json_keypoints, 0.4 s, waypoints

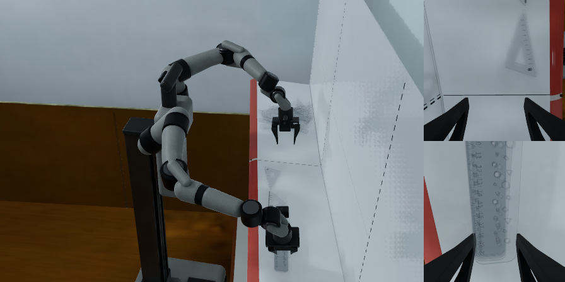R 521 -465 45, 11 24 -96, 99 6 13, 43. L 490 17 140, 10 -26 -96, -99 -3 -10, 61. Base. Camera 492 -1514 1170, -16 81 -56, 98 19 0
{"right": {"points": [507.8, -494.4, 160.5, 489.9, -467.0, 40.9, 551.8, -463.1, 48.9]}, "left": {"points": [477.2, 48.4, 255.3, 449.6, 15.9, 136.0, 530.1, 18.6, 144.1]}, "base": [0.0, 0.0, 0.000]}

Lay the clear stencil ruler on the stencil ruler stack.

{"right": {"points": [505.7, -509.9, 150.7, 488.3, -481.9, 31.8, 545.2, -478.6, 38.1]}, "left": {"points": [477.2, 48.1, 255.2, 449.2, 15.6, 135.9, 530.8, 18.5, 144.2]}}
